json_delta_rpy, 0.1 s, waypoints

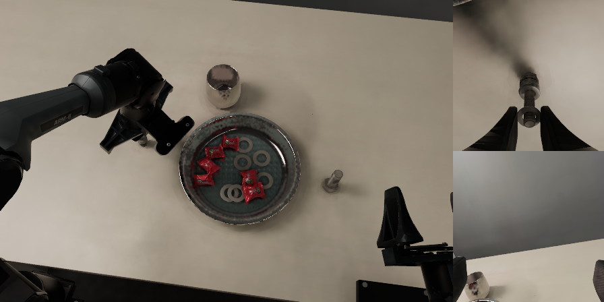R 180 -257 249, 98 20 4, 21 -93 -31, 100. L 322 195 64, 13 21 -97, -86 52 0, 18. Camera -13 -19 741, 42 6 -91, 13 -99 0

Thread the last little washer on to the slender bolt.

{"right": {"position": {"x": 0.0, "y": -0.2, "z": 0.5}, "rotation": {"roll": -0.1, "pitch": -0.1, "yaw": -0.1}, "grip": 0.59}, "left": {"position": {"x": 0.0, "y": -0.1, "z": -3.9}, "rotation": {"roll": 0.0, "pitch": -0.6, "yaw": -0.1}, "grip": 0.12}}
